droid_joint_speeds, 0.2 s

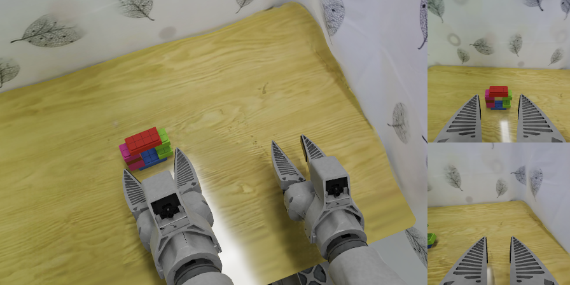R joints -109 3 -23 -147 -4 -50 -24, 443 -139 122, 84 -9 -53, -10 -100 0, 48. L joints 91 -6 26 -156 -23 78 54, 455 112 194, 81 8 -59, 11 -99 1, 81. Camera 234 78 831, 34 -11 -93, -30 -95 0

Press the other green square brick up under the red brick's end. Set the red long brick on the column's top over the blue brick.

[0.00, 0.00, 0.00, 0.00, 0.00, 0.00, 0.00, 0.59, 0.00, 0.01, 0.00, 0.00, 0.00, -0.01, 0.00, 0.32]
